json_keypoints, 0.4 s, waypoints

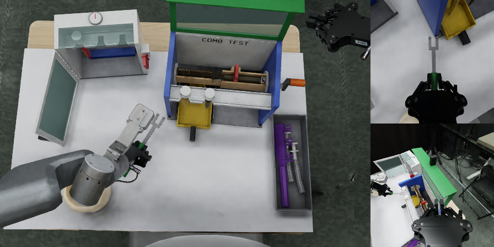R 509 -192 400, 47 73 -49, 84 -54 0, 4. L 322 156 93, 39 -23 -89, -51 -86 0, 15. Camera 176 40 1036, 22 0 -98, 1 -100 0
{"right": {"points": [452.4, -279.7, 459.5, 499.0, -185.4, 400.5, 519.5, -198.6, 400.5]}, "left": {"points": [275.4, 183.7, 200.1, 312.9, 140.3, 93.2, 331.1, 170.8, 93.1]}}

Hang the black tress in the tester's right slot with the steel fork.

{"right": {"points": [451.5, -279.4, 459.6, 498.3, -185.2, 400.5, 518.4, -198.2, 400.6]}, "left": {"points": [272.3, 188.4, 171.0, 313.3, 152.1, 63.8, 323.4, 169.4, 63.6]}}
